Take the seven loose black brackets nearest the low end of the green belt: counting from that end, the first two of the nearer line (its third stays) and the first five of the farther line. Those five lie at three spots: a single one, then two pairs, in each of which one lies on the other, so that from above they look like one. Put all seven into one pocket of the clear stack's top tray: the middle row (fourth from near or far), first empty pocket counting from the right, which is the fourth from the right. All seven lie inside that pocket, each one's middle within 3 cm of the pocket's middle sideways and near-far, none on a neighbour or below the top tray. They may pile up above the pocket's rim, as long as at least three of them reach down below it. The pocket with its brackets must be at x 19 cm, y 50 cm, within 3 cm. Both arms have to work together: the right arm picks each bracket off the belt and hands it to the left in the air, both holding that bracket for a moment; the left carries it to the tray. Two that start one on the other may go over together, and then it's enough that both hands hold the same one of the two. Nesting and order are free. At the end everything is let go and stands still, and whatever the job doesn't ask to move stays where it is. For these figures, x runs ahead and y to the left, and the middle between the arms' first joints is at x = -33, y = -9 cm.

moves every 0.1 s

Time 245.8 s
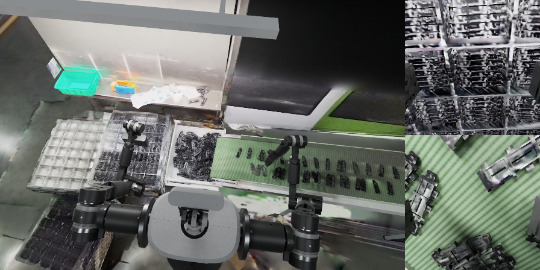C560 R621821388501600501581498559080e637796318 L408823408501600499599499489081e400802342

R493491502501504499480
R488482504502508499480
R477478508503513499493
R471477510504517498500
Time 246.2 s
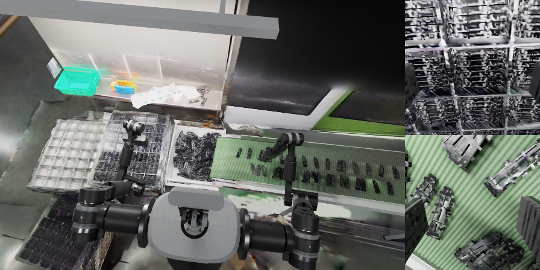C560 R615814390504600504589494544062e631795323 L408823408501600499599499489081e400802342

R467476511505516499500
R466476511505517499500e474492520
R473481509504513499500e481492516
R482486507503508499500
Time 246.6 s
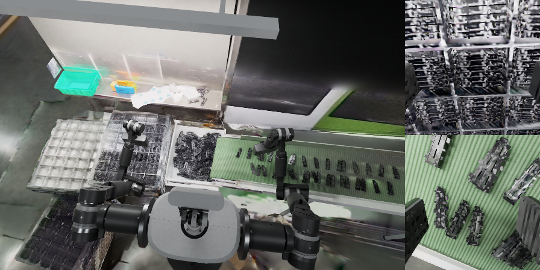C560 R603805394508599509597490523062e621793330 L408823408501600499599499489081e400802342

R491493503501505500500
R497498500
hold
R501501498
R501501498
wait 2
R499502501500501499500e499500500
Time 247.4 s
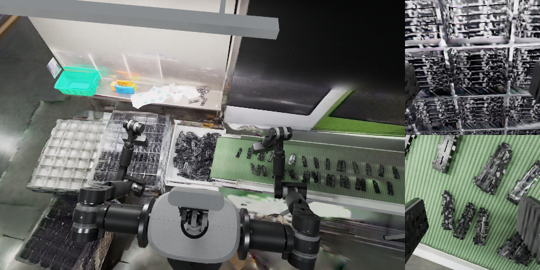C560 R601804395509599510597489520062e618792332 L408823408501600499599499489081e400802342

R493507504500504499500e496500500
R484514508500509500500e493501500
R478520510501512499500e489501500
R473525511501513498500e486502500
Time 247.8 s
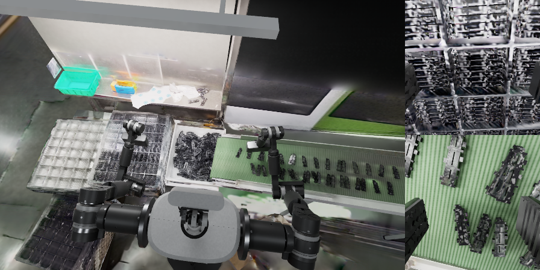C560 R594811398512599509599488504062e615793332 L408823408501600499599499489081e400802342

R468529511502515498500e485502500
R466531510503516497500e484501500
R467531508504515497500e484501500
R468529507504514497500e485501500
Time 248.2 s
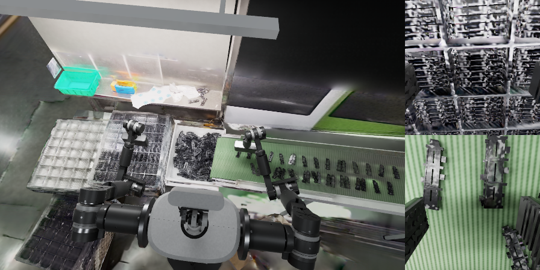C560 R581824403518598511596485477062e609793331 L408823408501600499599499489081e400802342

R471527504504513498500e485500500
R475523503504510498500e488501499
R482517502503507498500e491500500
R489510501502504499500e495500500
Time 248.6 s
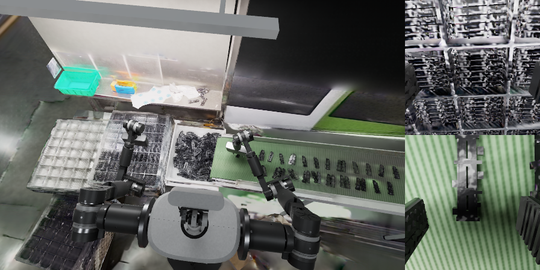C560 R572833405523596514591484463062e605793331 L408823408501600499599499489081e400802342

R495504500e498500500
hold
hold
hold
hold
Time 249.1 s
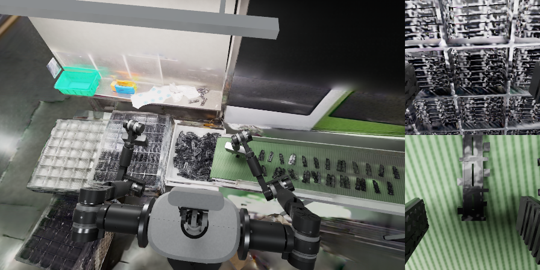C560 R571833405523596514591484462062e604793331 L408823408501600499599499489081e400802342

R502504500500500500473
R502509501500500500473
R503511500500500500488
R503511500
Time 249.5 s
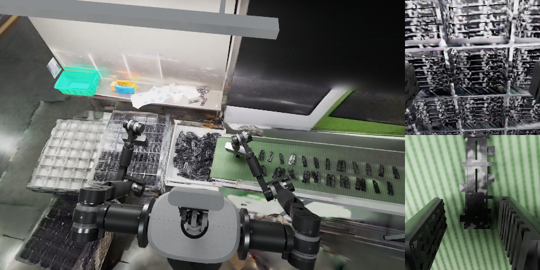C560 R571836406523596515591485462036e604794331 L408823408501600499599499489081e400802342

R502509499
R502506499
R501504499 Le509500499
R501503500 Le510500499
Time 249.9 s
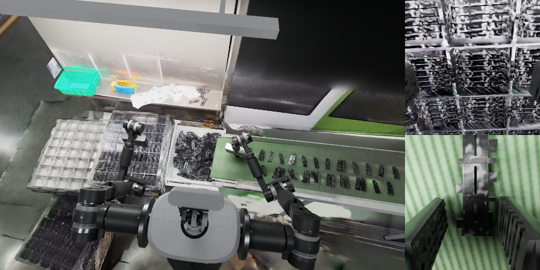C560 R572838406523596515591485462035e605795330 L408823408500600499599499488081e401803341

R501502500 L502500500
R501502500
R500501500500500500466
R500500499500500500466
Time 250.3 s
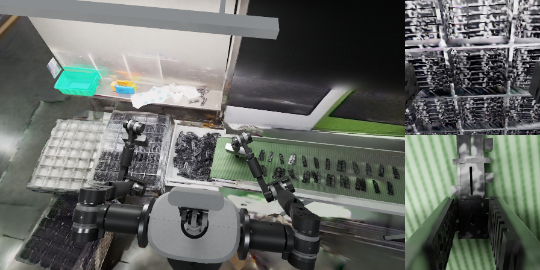C560 R572839406523596515591485462022e605795330 L408823408501600499599499489081e402803341

R500500499500500500479
R500501500500500500479
R500501500500500500479
R498493500 L502494500500500500475
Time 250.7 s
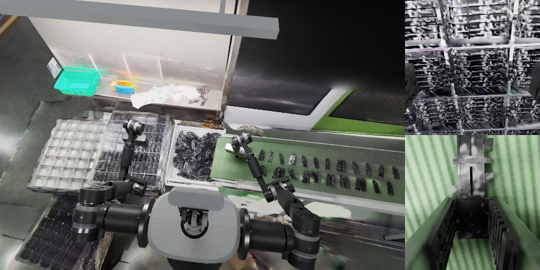C560 R572839405523596515591484462022e605794330 L408823408501600498599499489073e403802342

R496487500 L505487501500500500475
R488476502500496501490 L515478505499497500490
R482467503501492501490 L523471507499493499500
R477463505502487502490 L532468510499490498500
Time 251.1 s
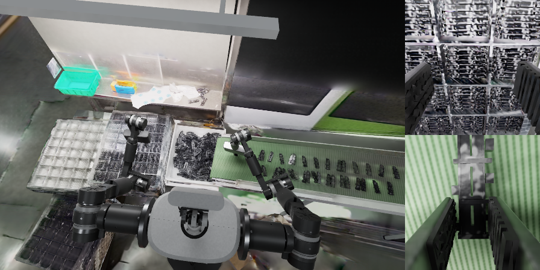C560 R567829405521596516594485469022e603792334 L415813409501600497600499497058e410797348

R474462505501483503490 L536469510497487497500
R474460506501482502490 L539469511497486497500
R473460506502482502490 L539468511497486497500
R472461505502482503490 L539468510497486497500
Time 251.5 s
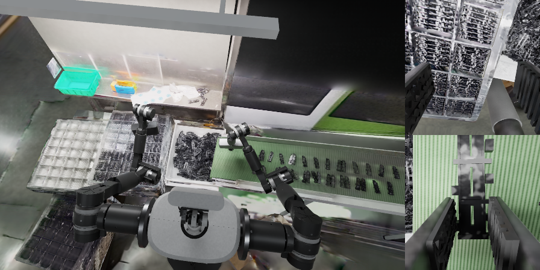C560 R555813407512597522599489496022e601785340 L430801413506600492598496519058e425787357

R473461505501482503490 L539468510497486498500e524472519
R473460505501482503490 L539468510497486497500e519472518
R473460505502482503490 L535469511497486498500
R473461505502482502490 L537469510497486498500
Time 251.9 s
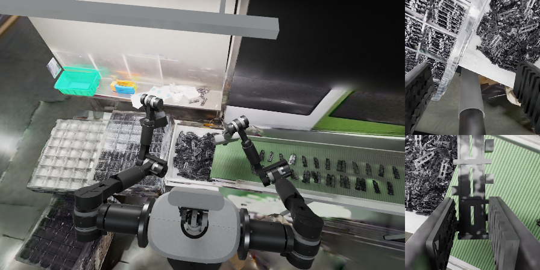C560 R543797409501597525597493525022e597776347 L446788417511599489591495542058e435775364

R473460505501482502490 L538468510497487497500
R473460505501482503490 L538468510497487497500e515469514
R473460505502482503490 L538468509496486498500e506471515
R473460504502482503490 L534468510497486499500
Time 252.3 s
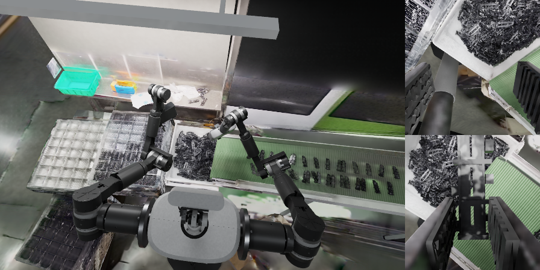C560 R532781411490596525586496551022e592765354 L462775421518597486578495562058e442762369

R473460504501482503490 L535468510497486498500
R472461504501482503490 L536468509497486498500
R472461505501482503490 L534469509497486498500
R471462506501482502490e489462513 L535469505497486498500
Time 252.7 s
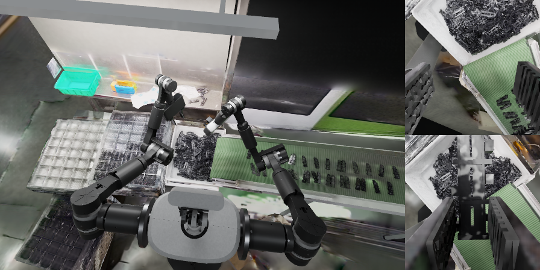C560 R520765413479596521568499573022e586753359 L478763425525596485562496579058e444750374

R469463508501482502490e489459512 L535468501497486499500
R470466510502482502490 L533470497497487499500
R470469510501482503490 L531472494497486498500
R477478508500486502490 L523480494498489499500
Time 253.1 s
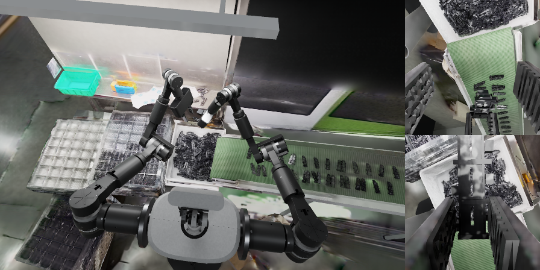C560 R507752417471594515546500589022e581738363 L492751423530594486543500590058e444741377

R484484506501491501490 L515486495499493499500
R492492502501495501490e501486503 L507493497500496500500e496497503
R498497500e505493502 Le496499502
R502500501
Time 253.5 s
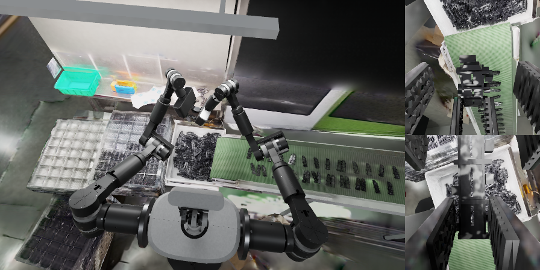C560 R504749417468594514539500592022e580732363 L495748421531594487540500592058e444740377

hold
hold
L499501500500500500481
L499502500500500500481
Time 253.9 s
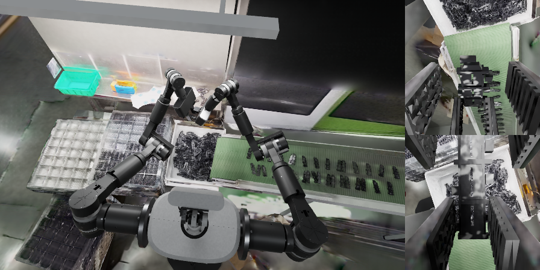C560 R504749417468594514539500592022e580732363 L495748421531594487539500592043e443740377

L499501500500500500493e485500507
L499501500500500500460e485500507
L496502502500500501460
L499500500500500500477
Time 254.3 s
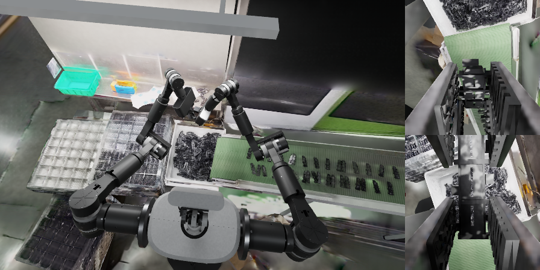C560 R504749418469594514539500592022e580732363 L495748422531594487539500592022e440740379

L500500500500500500479
L500500500500500500479
L499500500500500500479
hold
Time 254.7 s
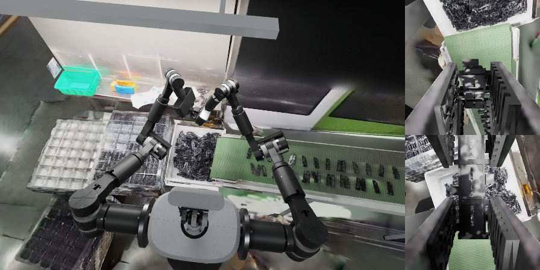C560 R504749418468594514539500592022e580732363 L495748421531594487539500592022e440740379

hold
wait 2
R500500500500500500526
R500500500500500500526
R500500500500500500516
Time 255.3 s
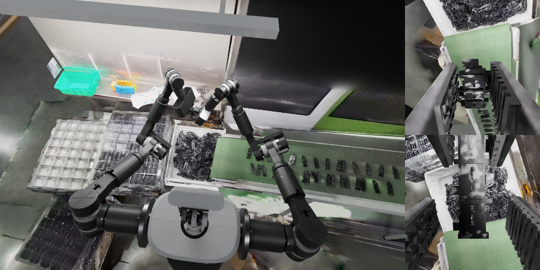C560 R504749418468594514539500592047e580732363 L495748422531594487539500592022e440740379

hold
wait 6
L495505503e496504501
L480519513499497499490e482514503
L458539525499493500490e464528504
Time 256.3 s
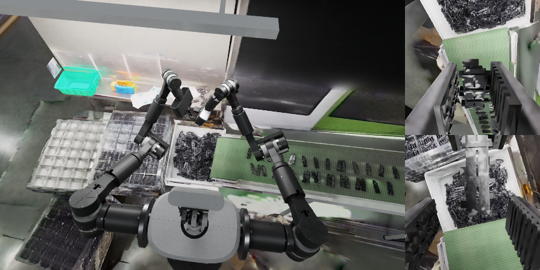C560 R504749418468594514539500592047e580732363 L489754425532594488537500593022e434744380

L435559533499490501490e446540503
L415574533499488502490e431548498
L396584528499487505490e419551490
L381588519499487507490e411549480
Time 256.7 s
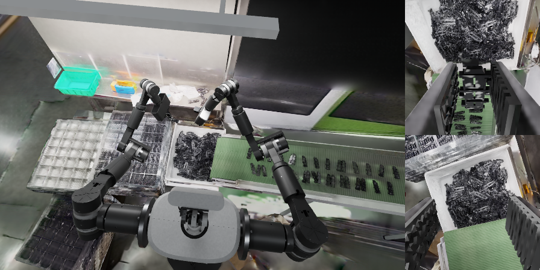C560 R504749418468594514539500592047e580732363 L453784439531595493521500598022e405762377

L371587507500488510490e406544470
L367580495501490512490e406535462
L369569483500493513490e410524456
L377556475500495514490e418513455
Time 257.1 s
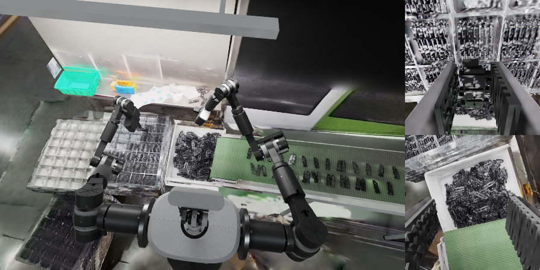C560 R504749418468594514539500592047e580732363 L401814437516599498509500600022e369776363

L391541473500496514490e430504457
L410529473500498512490e444497463
L433518478500499510490e459495472
L460509486499500506490e476495484
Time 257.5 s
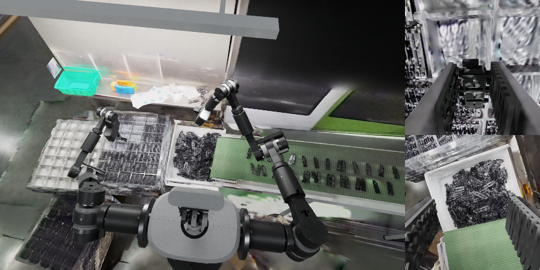C560 R504749418468594514539500592047e580732363 L367825428500600499507501600022e347776349

L484503494e491497494
L496501499
hold
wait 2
R504504502499502500500e502503500
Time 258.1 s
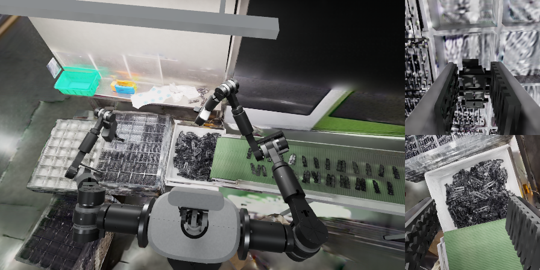C560 R504749418469594514540500592047e580733363 L365825427499600499507501600022e345775348

R515516506498508499500e508513499
R530532511497515498500e516528498
R544548513496522498500e523541495
R557562511495527497500e530552490
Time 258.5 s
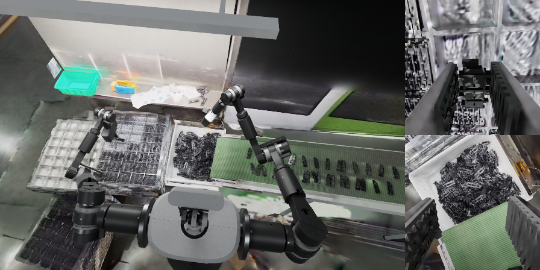C560 R519764423476595518563502577047e587745361 L365825427499600499507501600022e345775348

R567573506494531496500e534559484
R574579499494534495500e537563477
R579582490495534494500e538563470
R580581481496534492500e539561463
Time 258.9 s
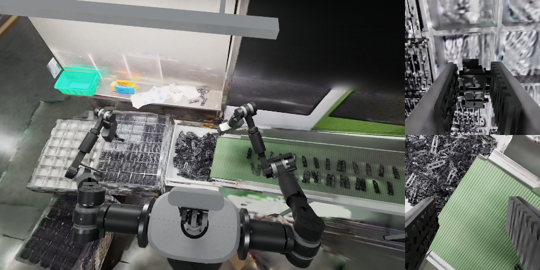C560 R551795422494598520594499535047e602769352 L365825427499600499507501600022e345775348

R579576472497533491500e537556459
R573567466499530491500e535550457
R564556464500526492500e531541458
R553544467500521493500e525532463
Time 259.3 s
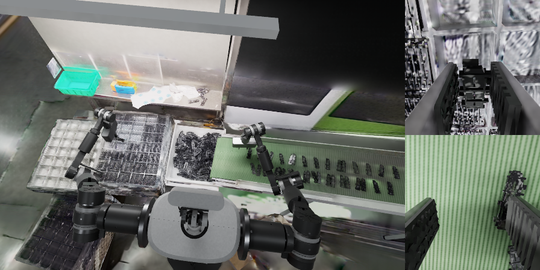C560 R577818410512598518599489496047e614788337 L365825427499600499507501600022e345775348

R539532473500516494500e518522471
R522519483500509497500e511513482
R509507493e504505493
R502502498
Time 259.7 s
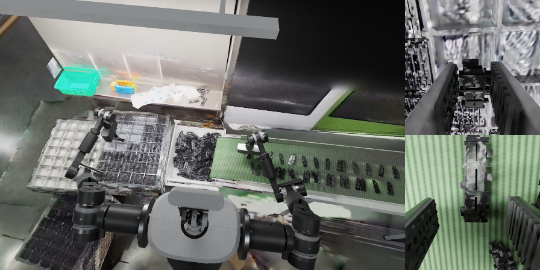C560 R588827403519597516597484480047e619794329 L365825427499600499507501600022e345775348

hold
hold
hold
R501505499500501499490 L502504500
R502510498500502499490 L503508500
